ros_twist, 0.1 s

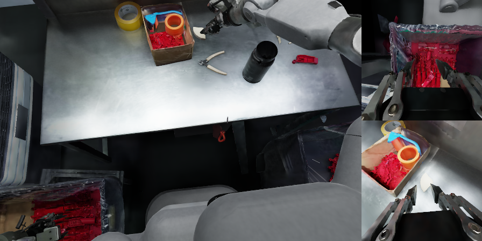R 721 -76 65, 40 42 -82, 72 -69 0, 39. L 49 511 -88, 14 -28 -95, -99 -6 -12, 56. Camera 112 81 849, 30 -3 -95, -10 -100 0

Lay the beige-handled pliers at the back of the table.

right_twist: {linear: {x: -0.139, y: -0.015, z: 0.009}, angular: {x: -0.15, y: 0.13, z: 0.11}}
right_gripper: {position: 0.038}
left_twist: {linear: {x: 0.000, y: 0.000, z: 0.000}, angular: {x: 0.00, y: 0.00, z: 0.00}}
left_gripper: {position: 0.056}
